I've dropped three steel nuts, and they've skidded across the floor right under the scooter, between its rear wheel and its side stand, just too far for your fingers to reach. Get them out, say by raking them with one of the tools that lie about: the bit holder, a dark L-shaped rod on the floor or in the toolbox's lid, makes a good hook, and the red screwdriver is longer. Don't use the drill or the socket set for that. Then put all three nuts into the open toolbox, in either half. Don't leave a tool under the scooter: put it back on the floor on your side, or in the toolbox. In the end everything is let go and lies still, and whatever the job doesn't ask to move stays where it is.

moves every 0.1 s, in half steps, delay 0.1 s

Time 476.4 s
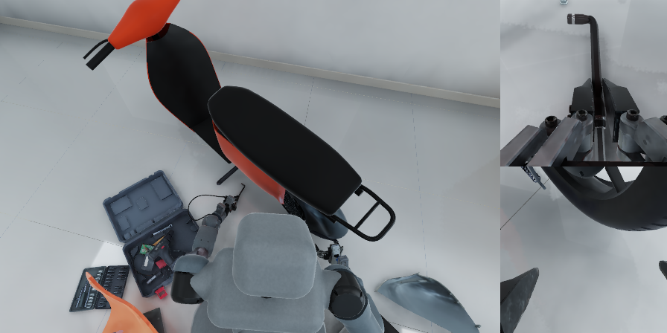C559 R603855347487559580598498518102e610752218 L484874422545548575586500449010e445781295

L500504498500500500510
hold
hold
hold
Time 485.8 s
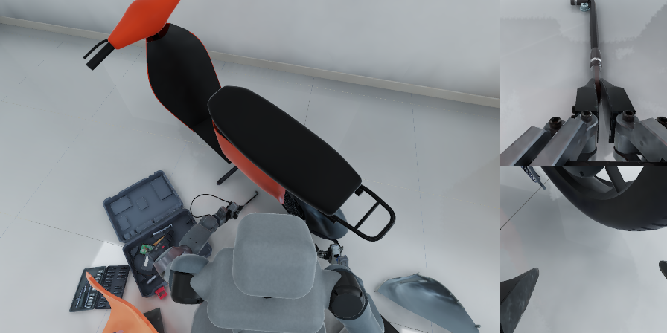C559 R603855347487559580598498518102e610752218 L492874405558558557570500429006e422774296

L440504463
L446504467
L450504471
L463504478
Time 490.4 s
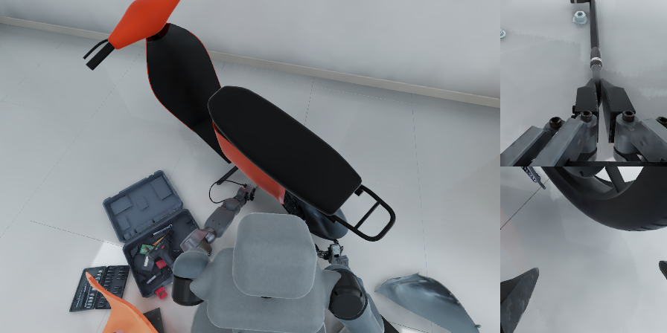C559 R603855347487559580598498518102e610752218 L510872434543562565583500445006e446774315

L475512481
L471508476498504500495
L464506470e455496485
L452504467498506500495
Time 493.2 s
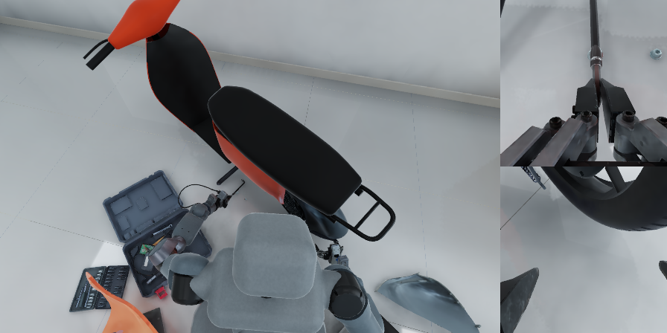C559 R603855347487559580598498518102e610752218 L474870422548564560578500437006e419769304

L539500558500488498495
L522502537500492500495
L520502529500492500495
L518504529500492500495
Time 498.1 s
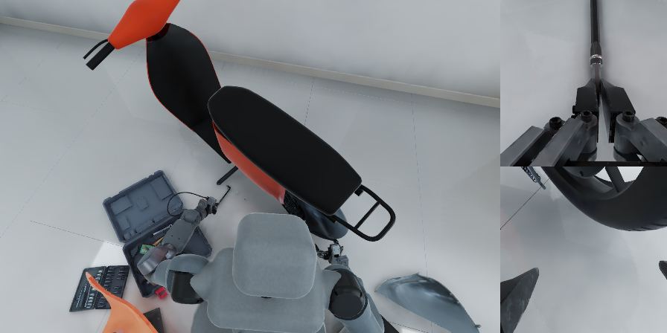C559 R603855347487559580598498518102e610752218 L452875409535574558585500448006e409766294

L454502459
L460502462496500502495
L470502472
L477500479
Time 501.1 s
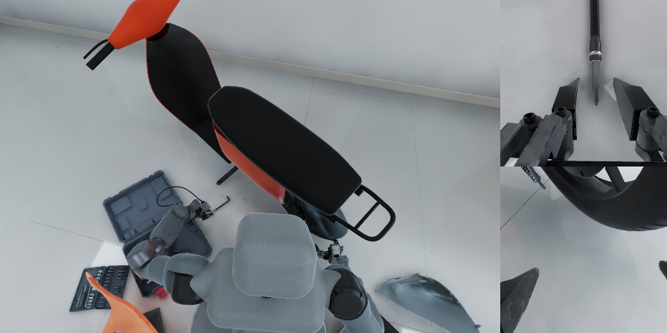C559 R603855347487559580598498518102e610752218 L443876395543584533562499422029e401758298

L514452533502482500500
L525466551504474500500
L525484557502468500500
L531492560502466498500
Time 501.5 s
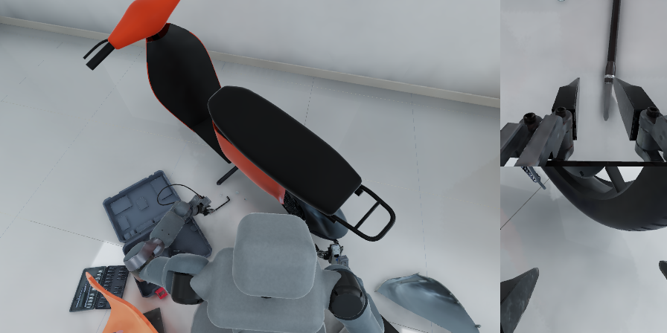C559 R603855347487559580598498518102e610752218 L445870402536585539573500432029e401758297

L530492562502466498500
L526492563502466498500
L525492561502468498500
L514494541502478500500
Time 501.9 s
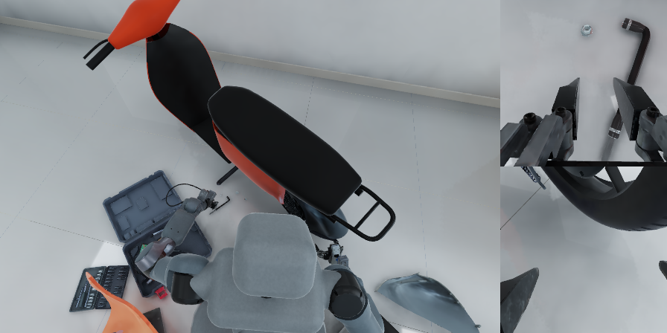C559 R603855347487559580598498518102e610752218 L450870413526584547588500452029e409765298

L510494535502482500500
L506496536500482500500
L514494535502484498500
L508492530502486500500
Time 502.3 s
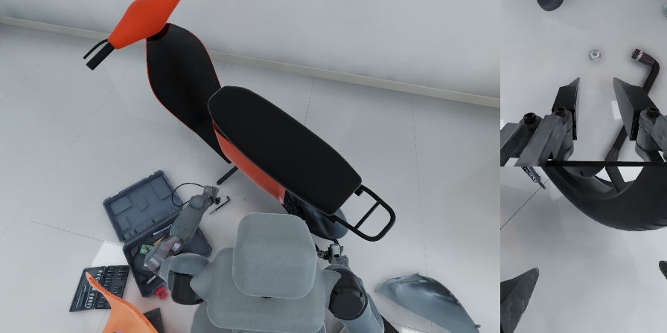C559 R603855347487559580598498518102e610752218 L453870419520584550593500464029e416769301

L501496520500490500500
L505494520502492500500e503496516
L501496520502490500500e501494518
L503498518500492502500
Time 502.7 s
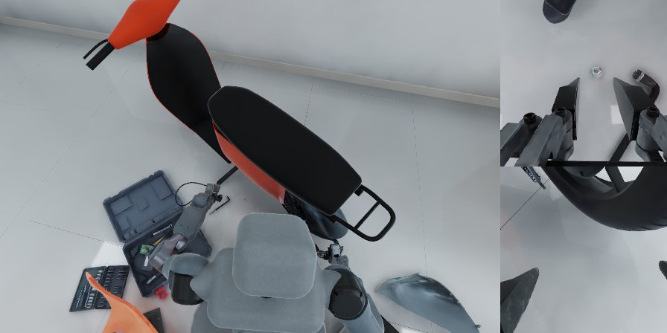C559 R603855347487559580598498518102e610752218 L454869423516584552596499471029e419770303

L501496518500490502500
L509496518502492500500
L503496514
L498496508e496494508
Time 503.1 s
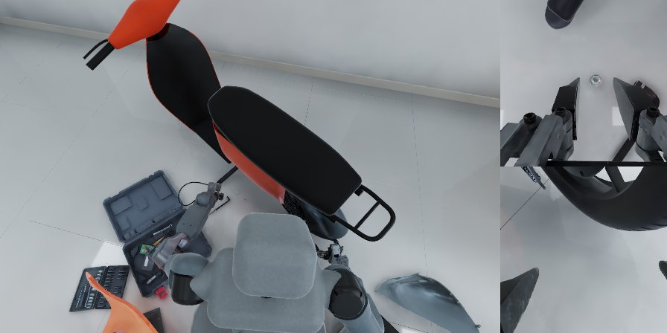C559 R603855347487559580598498518102e610752218 L455870425513584552597500476029e421770304

L496494506
L494494506
L496494508
L498494508
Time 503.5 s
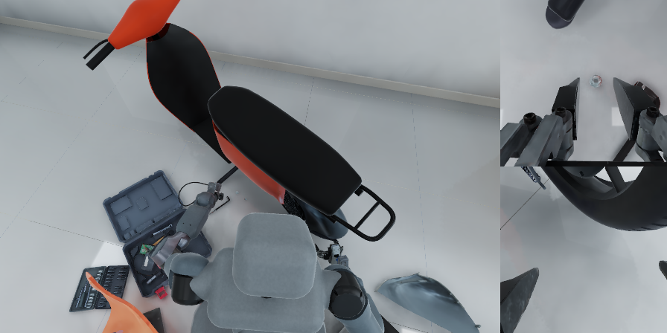C559 R603855347487559580598498518102e610752218 L455870425513584552597500476029e421770305

L498496504
hold
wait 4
L504512502
L506522504
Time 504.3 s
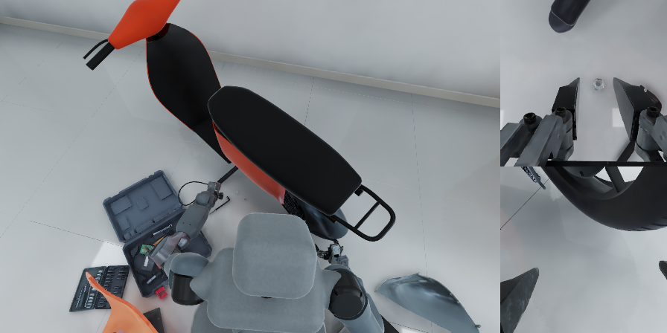C559 R603855347487559580598498518102e610752218 L454869426512584553597500477029e421770306

L510534501
L510536499
L506532498
L502526498e505496516
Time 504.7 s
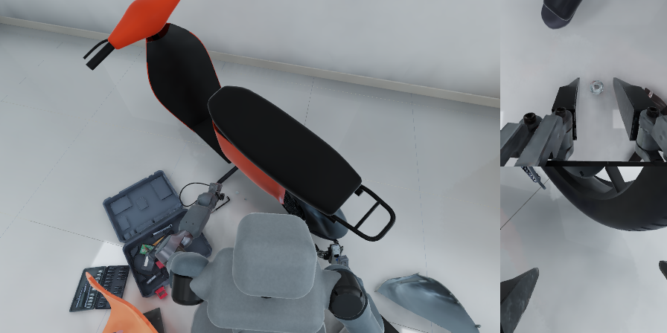C559 R603855347487559580598498518102e610752218 L455874427512584553597500477029e424770307

L502518498e501494514
L498512498
L496508496498500500471
L498506494498500500471
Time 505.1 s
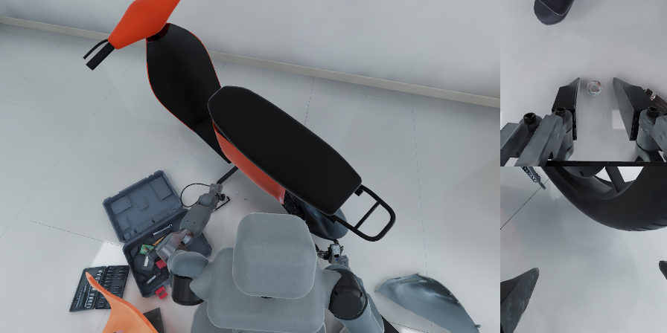C559 R603855347487559580598498518102e610752218 L456877427513583554597500477029e424770310

L498506494498500500480
L500506494498500500490
L500506494498500500490
L500506496498500500490
L500496496
L500488496
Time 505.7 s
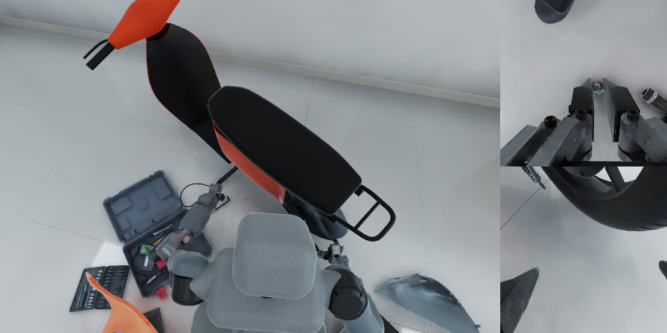C559 R603855347487559580598498518102e610752218 L456877427513584553597500477010e424770310

L498472492
L496456494
L491448486
L491446474
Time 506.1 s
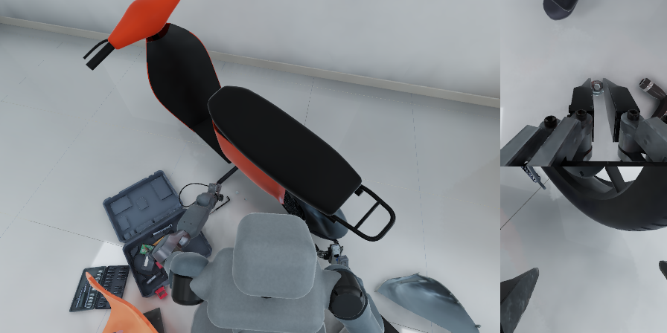C559 R603855347487559580598498518102e610752218 L454872424512585552597500477010e420769307

L495466482e463484480
L504484498e480488499
L506494504
L506494506
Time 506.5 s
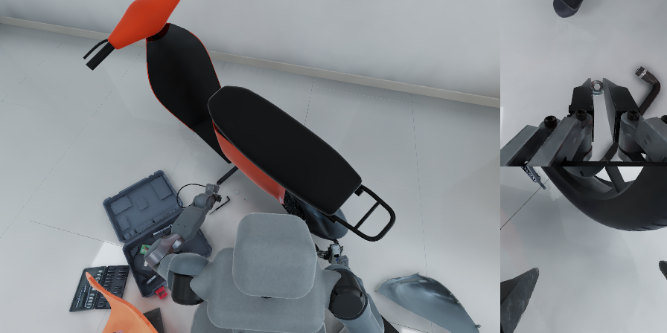C559 R603855347487559580598498518102e610752218 L452868421513585552597500477010e414767303

L502492506
L502494506
L502494504
hold
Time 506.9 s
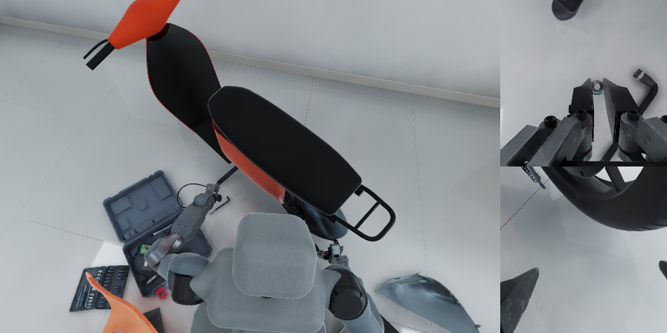C559 R603855347487559580598498518102e610752218 L453867421513584552597500477010e414767303

hold
hold
hold
L493498484500498500490
L488496469500496500490
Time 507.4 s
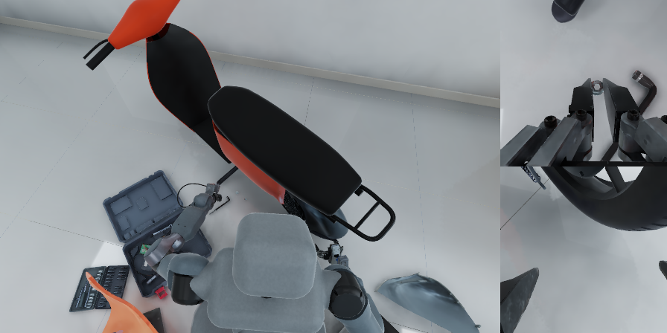C559 R603855347487559580598498518102e610752218 L453867421513584553597500477010e414767302

L481496449498494500490
L481492439498492500490
L480490435498492500490e457480454
L482490433498492500490e456474458
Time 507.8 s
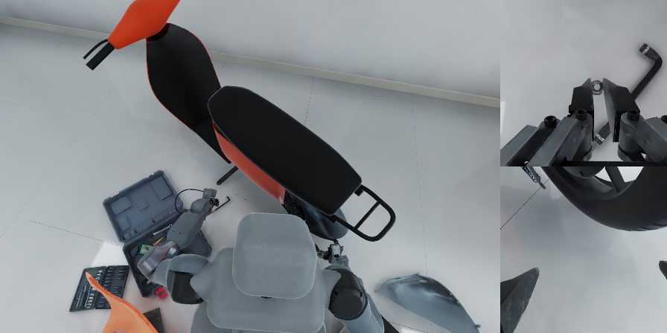C559 R603855347487559580598498518102e610752218 L448865412509585552598500483010e409766294

L480490435498494500490
L486494431498494498490
L480490433498492500490
L480490435498492500490
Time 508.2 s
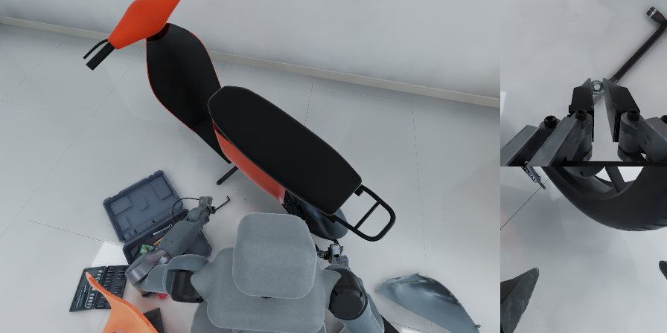C559 R603855347487559580598498518102e610752218 L443864399506585552599500488010e401761285

L482490435500492500490e462466464
L478490435498492500490e460460468
L480492431496494500490
L484492433498494498490
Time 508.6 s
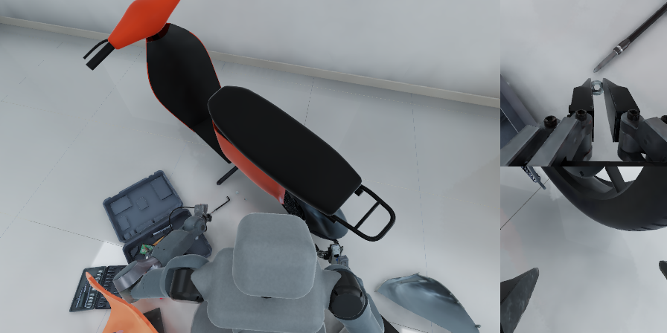C559 R603855347487559580598498518102e610752218 L438861386503586551600500495010e395755277

L478492433498492500490
L476492433498492500490
L472492437498494500490
L465494440498496500490
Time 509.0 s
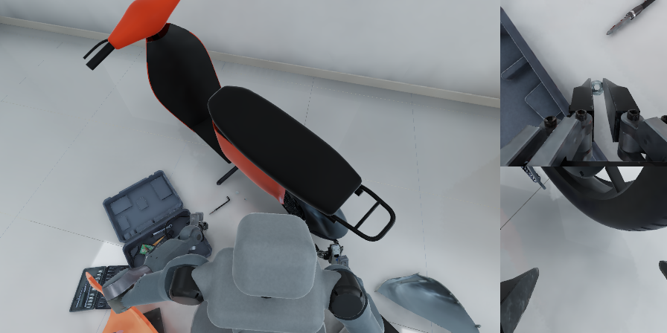C559 R603855347487559580598498518102e610752218 L433860373500587550600500501010e389748270

L457496446
L453498451500498500490
L447504455
L449510455
